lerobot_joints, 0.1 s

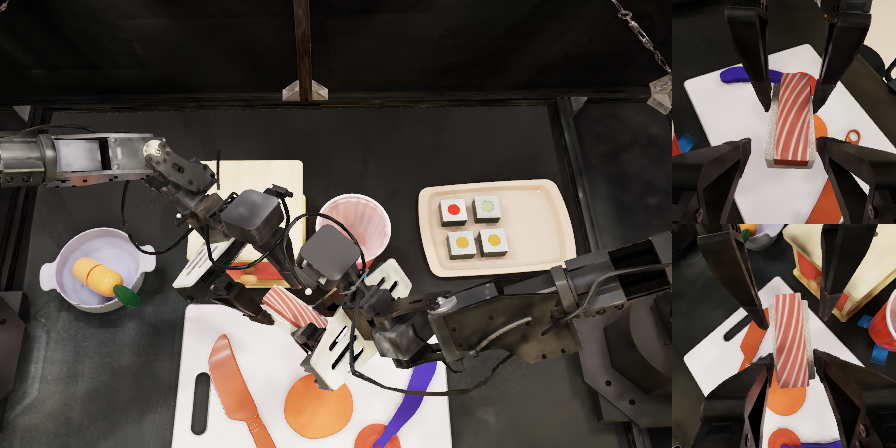R joints 8 0 26 -39 35 77, 1 -14 161, 27 60 -75, 79 -58 -18, 35. L joints 22 6 24 -62 50 87, 29 20 160, -50 -61 -61, -84 52 17, 49. Camera -219 -29 866, 44 -2 -90, -2 -100 2
{"right_j1.pos": 8.4, "right_j2.pos": 0.0, "right_j3.pos": 25.7, "right_j4.pos": -39.0, "right_j5.pos": 34.6, "right_j6.pos": 76.9, "right_grip.pos": 60, "left_j1.pos": 21.7, "left_j2.pos": 5.8, "left_j3.pos": 24.1, "left_j4.pos": -62.1, "left_j5.pos": 50.4, "left_j6.pos": 87.0, "left_grip.pos": 86}

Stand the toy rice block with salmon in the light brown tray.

{"right_j1.pos": 8.7, "right_j2.pos": -0.3, "right_j3.pos": 26.2, "right_j4.pos": -39.1, "right_j5.pos": 34.8, "right_j6.pos": 77.1, "right_grip.pos": 38, "left_j1.pos": 24.5, "left_j2.pos": 3.3, "left_j3.pos": 24.4, "left_j4.pos": -59.8, "left_j5.pos": 54.0, "left_j6.pos": 86.3, "left_grip.pos": 88}
